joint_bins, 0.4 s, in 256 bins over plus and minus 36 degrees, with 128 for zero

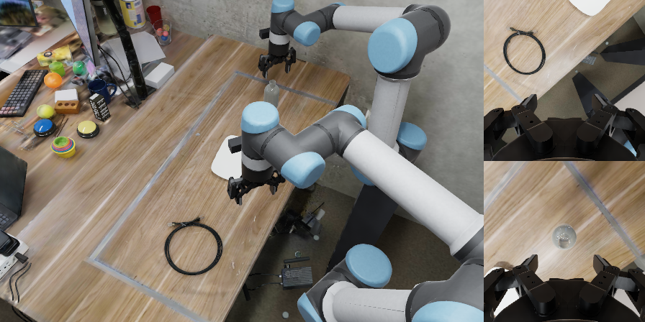R joints -209 -81 105 -114 -90 13, 525 -383 191, 0 0 -100, -67 -74 0, 85. L joints -204 -117 116 -88 -91 19, 322 247 317, -1 -1 -100, -68 -73 1, 85. Camera 112 772 1162, 27 -56 -78, -90 -44 1

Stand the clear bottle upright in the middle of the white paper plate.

128 132 126 125 128 128 255 128 128 128 128 128 128 255
